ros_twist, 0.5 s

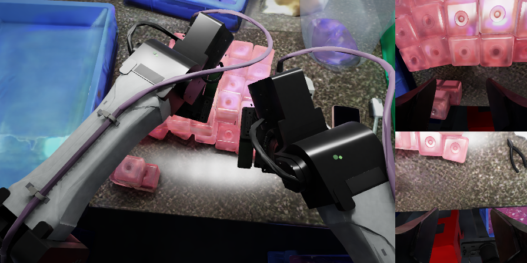R 278 -136 212, 49 -7 -87, -5 -100 6, 72. L 383 47 184, 48 8 -87, -17 -97 -18, 69. Camera 111 -11 705, 38 2 -92, 6 -100 0

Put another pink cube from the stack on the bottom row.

right_twist: {linear: {x: 0.007, y: -0.120, z: 0.026}, angular: {x: 0.01, y: -0.01, z: 0.03}}
right_gripper: {position: 0.072}
left_twist: {linear: {x: 0.018, y: -0.093, z: -0.044}, angular: {x: 0.14, y: 0.04, z: 0.00}}
left_gripper: {position: 0.070}
